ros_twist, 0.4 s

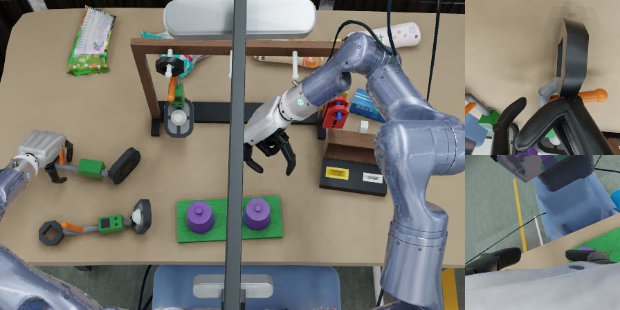R 310 -74 268, -70 -19 -69, 22 86 -46, 51, tips -13 86 137, -25 124 153, -27 73 96, -43 81 86, -57 79 69. L 397 390 30, -16 -51 -85, 99 -12 -11, 41, tips 22 83 128, 44 115 145, 37 72 86, 53 78 76, 67 77 62. Camera -72 0 1278, 38 0 -93, 1 -100 0

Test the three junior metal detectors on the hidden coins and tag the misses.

right_twist: {linear: {x: 0.000, y: 0.000, z: 0.000}, angular: {x: 0.00, y: 0.00, z: 0.00}}
right_gripper: {position: 0.057}
right_thumb: {thumb_x: 0.000, thumb_y: 0.000, thumb_z: 0.000}
right_index: {index_x: 0.000, index_y: 0.000, index_z: 0.000}
right_middle: {middle_x: 0.000, middle_y: 0.000, middle_z: 0.000}
right_ring: {ring_x: 0.000, ring_y: 0.000, ring_z: 0.000}
right_little: {little_x: 0.000, little_y: 0.000, little_z: 0.000}
left_twist: {linear: {x: -0.001, y: 0.000, z: -0.001}, angular: {x: 0.01, y: 0.00, z: 0.00}}
left_gripper: {position: 0.000}
left_thumb: {thumb_x: -0.013, thumb_y: 0.016, thumb_z: -0.030}
left_index: {index_x: -0.004, index_y: -0.040, index_z: -0.016}
left_middle: {middle_x: 0.000, middle_y: 0.000, middle_z: 0.000}
left_ring: {ring_x: 0.000, ring_y: 0.000, ring_z: 0.000}
left_little: {little_x: 0.000, little_y: 0.000, little_z: 0.000}
